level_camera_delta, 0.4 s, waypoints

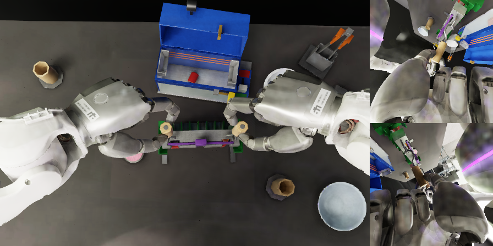R 86 583 85, -55 81 -19, 43 8 -90, 14, tips -48 -76 196, -47 -98 196, -29 -70 100, -9 -76 95, 8 -85 85. L -35 582 86, 58 80 -13, 34 -10 93, 17, tips -43 84 191, -42 109 192, -23 78 97, -4 79 91, 17 85 83. Camera 866, -1 99 16, 100 1 0

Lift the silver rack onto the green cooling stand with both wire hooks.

R501510500500500500486t500500500i500500500 L501511500500500500483t500500500r500500500
